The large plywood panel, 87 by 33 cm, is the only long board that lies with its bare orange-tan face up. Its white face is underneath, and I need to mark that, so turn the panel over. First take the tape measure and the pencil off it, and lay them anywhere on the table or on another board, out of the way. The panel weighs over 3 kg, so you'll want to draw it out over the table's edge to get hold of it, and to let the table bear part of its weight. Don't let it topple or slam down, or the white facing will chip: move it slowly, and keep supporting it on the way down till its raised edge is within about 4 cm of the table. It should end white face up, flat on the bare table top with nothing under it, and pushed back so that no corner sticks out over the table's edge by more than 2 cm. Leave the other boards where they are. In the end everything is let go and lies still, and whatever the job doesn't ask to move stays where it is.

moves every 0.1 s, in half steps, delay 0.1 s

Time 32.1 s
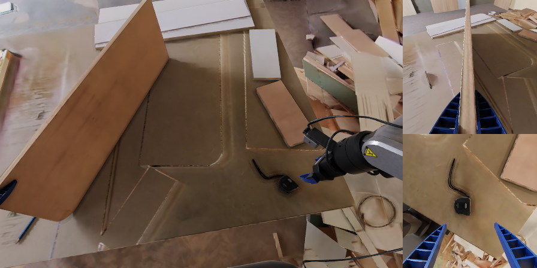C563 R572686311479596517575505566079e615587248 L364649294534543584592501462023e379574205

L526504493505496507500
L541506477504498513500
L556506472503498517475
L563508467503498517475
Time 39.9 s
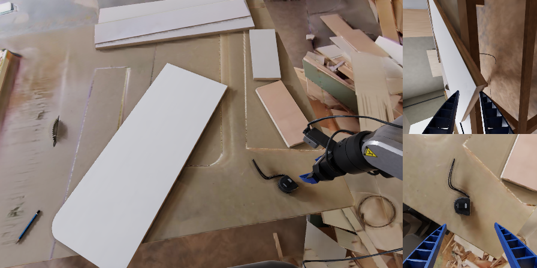C563 R572686311479596517575505566079e615587248 L413720237499543590500590457033e390630170

L514492543
L514492545
L515490550
L517490552
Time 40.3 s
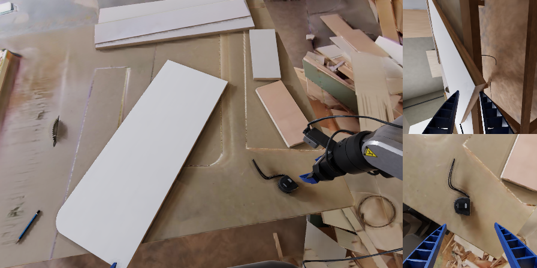C563 R572686311479596517575505566079e615587248 L416720245499543590500590457033e391632172

L517490552e506512501
L517490552e508512500
L513490549
L513492547
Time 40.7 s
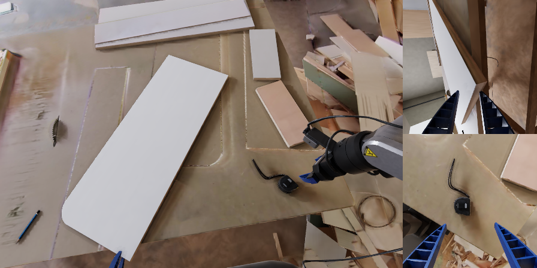C563 R572686311479596517575505566079e615587248 L418720252499542591500591458033e391634173

L515490550
L515488550
L512490545
L513490541
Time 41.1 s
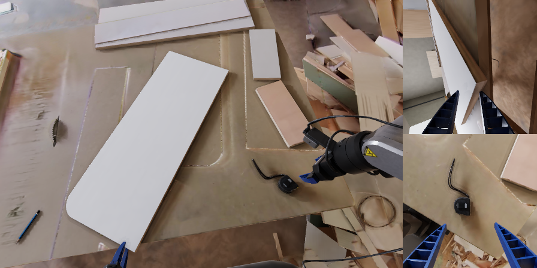C563 R572686311479596517575505566079e615587248 L420720259499542591500591458033e392636174

L511490537
L510490532
L506490523
L503490515
